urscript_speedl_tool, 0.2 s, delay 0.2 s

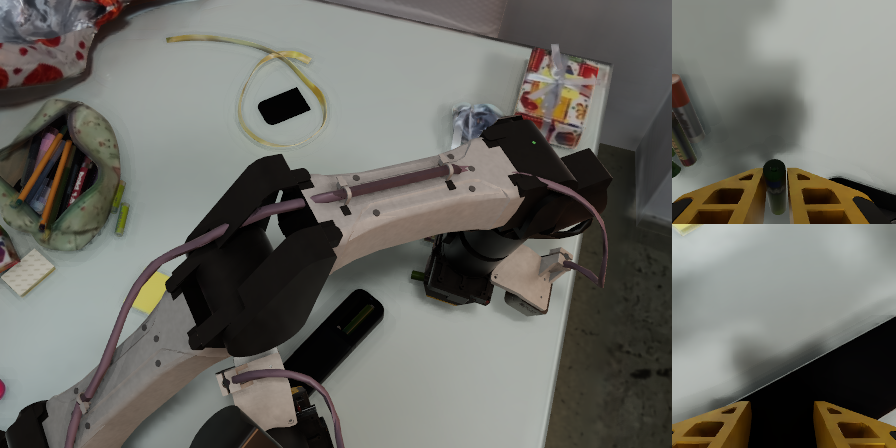R -74 814 245, -23 68 70, 94 -4 34, 31. L 119 794 383, -19 98 11, -28 6 -96, 9. Camera 841, 0 87 49, 100 0 0

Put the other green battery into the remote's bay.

speedl(in_tool([0.000, 0.000, 0.000, 0.00, 0.00, 0.00]), a=5) # right
rq_move(173) # right
speedl(in_tool([-0.127, -0.009, 0.021, -0.18, 0.26, -1.47]), a=5) # left
rq_move(255) # left
